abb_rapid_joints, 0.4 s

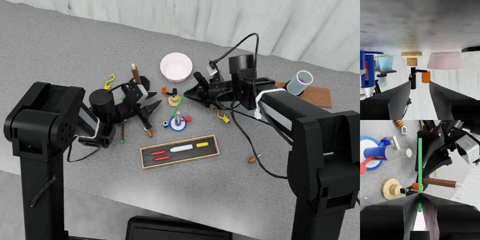R joints 16 133 90 -13 -49 42, 460 15 117, 11 83 -55, 15 53 83, 3. L joints -2 141 54 66 47 18, 465 117 57, 62 -74 -27, 77 63 3, 31. Camera 133 12 743, 36 2 -93, 11 -99 2
T_ROB_R: MoveAbsJ [15.6,133.4,90.1,-13.4,-49.3,42.2], vmax, fine, tool0;
T_ROB_R: g_MoveTo 3.4;
T_ROB_L: MoveAbsJ [-1.7,140.9,54.3,66.5,46.6,18.2], vmax, fine, tool0;
T_ROB_L: g_MoveTo 30.7;

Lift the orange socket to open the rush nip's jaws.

T_ROB_R: MoveAbsJ [13.8,145.9,100.3,8.1,-66.7,16.3], vmax, fine, tool0;
T_ROB_R: g_MoveTo 1.9;
T_ROB_L: MoveAbsJ [-3.3,146.8,55.0,81.0,39.3,8.1], vmax, fine, tool0;
T_ROB_L: g_MoveTo 30.1;
